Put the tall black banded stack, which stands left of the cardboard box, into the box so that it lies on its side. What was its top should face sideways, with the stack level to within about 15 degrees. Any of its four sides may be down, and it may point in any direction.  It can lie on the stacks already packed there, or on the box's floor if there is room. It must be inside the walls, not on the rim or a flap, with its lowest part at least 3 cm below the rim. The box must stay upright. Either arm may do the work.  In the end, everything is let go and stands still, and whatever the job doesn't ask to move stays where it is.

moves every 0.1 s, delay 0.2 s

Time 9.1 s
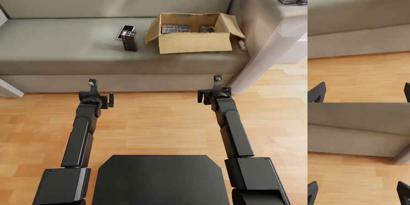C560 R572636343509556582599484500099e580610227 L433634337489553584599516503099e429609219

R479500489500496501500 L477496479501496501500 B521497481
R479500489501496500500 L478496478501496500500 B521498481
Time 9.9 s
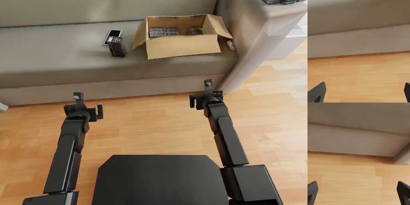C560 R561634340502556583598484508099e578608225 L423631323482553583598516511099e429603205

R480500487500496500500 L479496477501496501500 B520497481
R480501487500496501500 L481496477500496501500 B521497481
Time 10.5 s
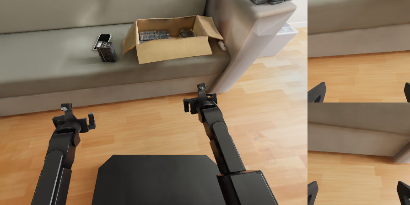C561 R554635331498557582598484513099e577609217 L417632307479553582598515516099e428600190

R480499486500497501500 L481495477501496501500 B520497481
R480500486500496501500 L482495476501495501500 B520497481
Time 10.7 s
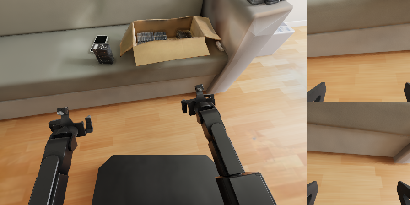C561 R550639336496556582597484516099e576613222 L414636308477554581597515518099e429602192

R482499487501496501500 L482496476500496501500 B520497481
R482499487500496500500 L483496476500496501500 B521498481
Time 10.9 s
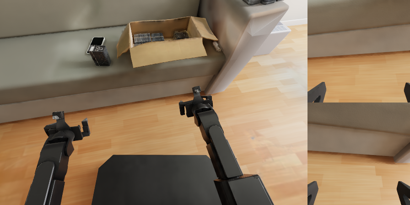C560 R542630328495557582597484516099e568605215 L406628300476553581597515519099e421592184

R481499486500496501500 L484497476500496501500 B521498481
R480498486500496501500 L485496476500496501500 B521498481
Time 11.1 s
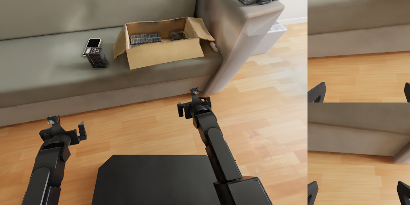C560 R541634331494557582597484518099e569608218 L405631300474553581597515521099e423594185

R481499486500497501500 L484496476500496501500 B521498481
R481498486501496501500 L485497475501496500500 B520497481
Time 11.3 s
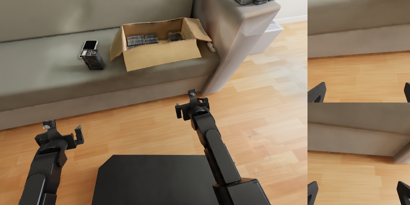C561 R541636328492557582596484521099e572610215 L405633293472553580596516523099e426594179

R481498486500496501500 L486497474500495500500 B520497481
R483499485500496501500 L487498474499495500500 B520497482
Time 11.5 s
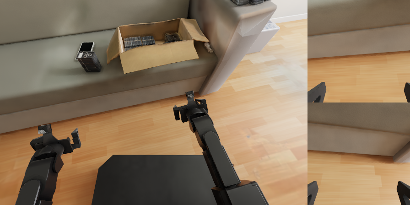C560 R538634325491557582596484521099e570608213 L402630290472553580596516523099e424589176

R482498486501497501500 L488497475501496500500 B520497482
R481499485500497501500 L486497475501496501500 B521498481
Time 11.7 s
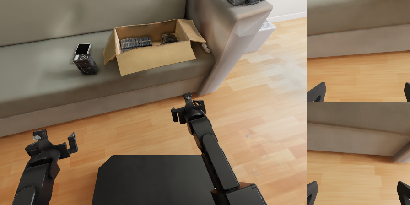C560 R533632329488557581595484526099e569607218 L399629288468553578595516528099e426586176

R480499485500496502500 L486499473499496500500 B521498481
R482498486501496501500 L487498474500496500500 B521498481
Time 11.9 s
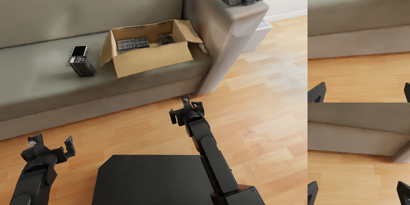C560 R534634322488557581595484526099e571608212 L400630281468553579595516528099e428585170

R484498485500496501500 L487496475500496501500 B521498481
R482498484500496501500 L488497474500495500500 B521497481
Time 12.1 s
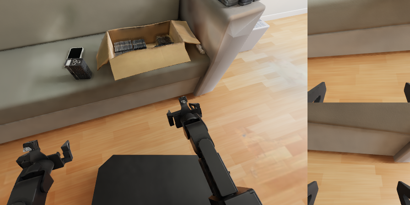C560 R532633320486557581595484528099e571607210 L399629276467553578594515530099e430581166

R482497485500497501500 L489497474500496501500 B520497481
R482498484500497501500 L488497473500496501500 B520497481
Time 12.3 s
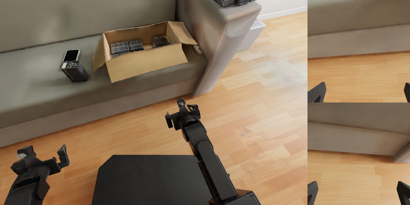C560 R526637315484557581594484530099e567611206 L393634269465553577593515532099e427583160

R483497485501497502500 L488498473500496500500 B520498481
R484498484500497502500 L488498473499495500500 B521498481
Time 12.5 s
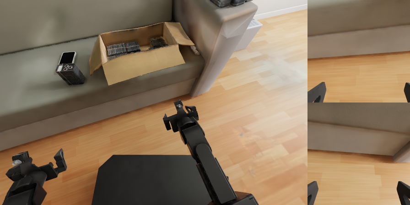C560 R523637313483557580593484532099e566610205 L392633264463553577593515534099e428581157

R484498484500496501500 L488499472499495501500 B521498481
R483497485500496501500 L488499472500495501500 B521498481
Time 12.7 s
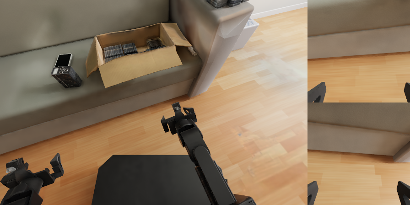C560 R525633316482557580593484532099e569606208 L395628266463553576593515534099e432573161

R484497485500497501500 L488500471499496500500 B521497482
R484497484501497501500 L488500471499496500500 B521497482
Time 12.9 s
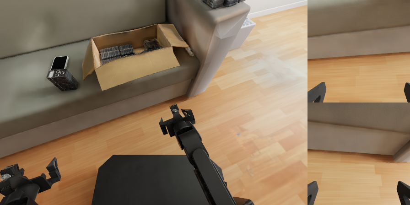C560 R522634312480557580592484535099e569607205 L393629259461552576592515537099e434572156

R483497483501496502500 L487501469498495501500 B520497482
R484498483500496502500 L488504468498494500500 B520498481
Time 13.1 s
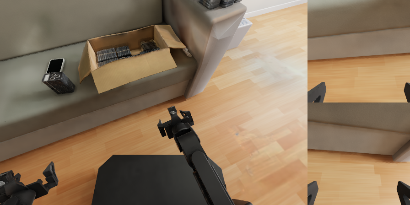C560 R518634308479557579592483537099e567606202 L390628253460552576591515538099e433570151

R485498484500497501500 L489503468498495500500 B520498481
R485497484500497501500 L488503468498495501500 B521498481
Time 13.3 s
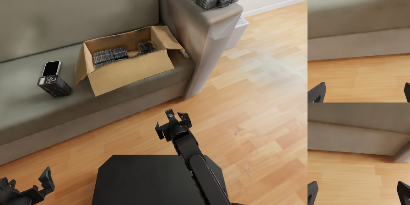C561 R515638307476557579591484539099e567610202 L389632249458552574590515541099e436571150

R484497483500497502500 L488503467498495501500 B521498481
R484496484500496501500 L489503467498495500500 B521498481
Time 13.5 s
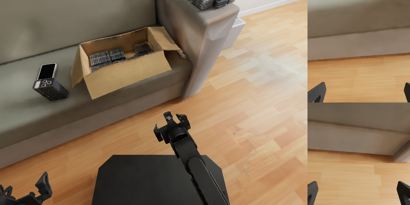C561 R514636304476557578590484540099e566607199 L389630245458552574590515541099e436567149

R489497489 L490503476498496500500 B516498486
R493496494 L492502486498497501500 B511499492
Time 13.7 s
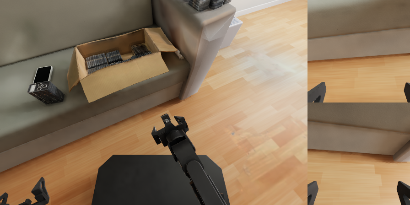C560 R510634302475557578590484541099e563605199 L385628243457552574590515542099e434562148

R496497496 L494501494 B506499496
R496497496 L494501494
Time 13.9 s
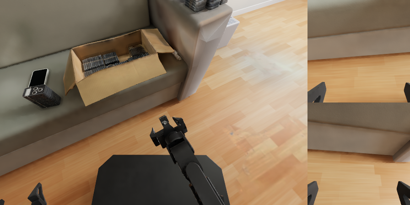C561 R512634298473557578589484543099e568605196 L389629235455552572589515544099e440561143

R496497496 L494501494
R496497496 L494501494
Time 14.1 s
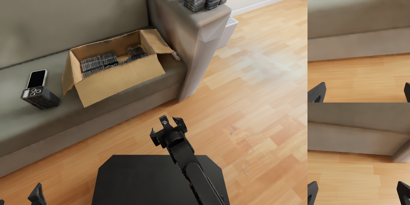C560 R512635299473557578589484543099e567606197 L388630236455552572589515544099e440561145

R497498497 L496501495
R498499498 L498501498
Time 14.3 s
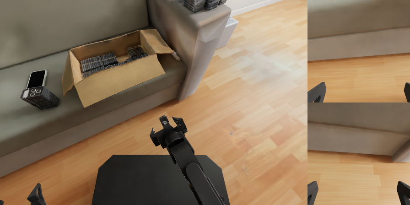C560 R512634299473557578589484543099e567606196 L388630236455553572588515545099e440561145

L499500499
hold
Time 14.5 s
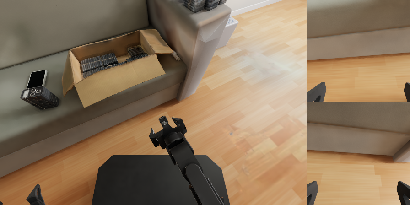C560 R511634298472557577589484543099e567606196 L387630235454553571588516545099e440561145

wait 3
L500496511503501500500
L500491522505503500500
L500485538509505500500
L499478554513507501500
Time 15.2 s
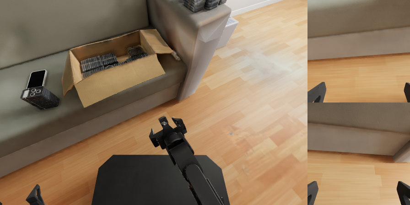C560 R511634298472557577589485543099e567606196 L387630235454553571588515545099e440562145

L500474562515508501500
L502472562515509501500
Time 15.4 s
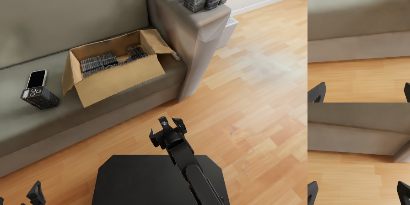C560 R511634298472557577589485543099e567606196 L387629241456549575589513544099e438564146

L503472563515509501500
L504472564515509501500
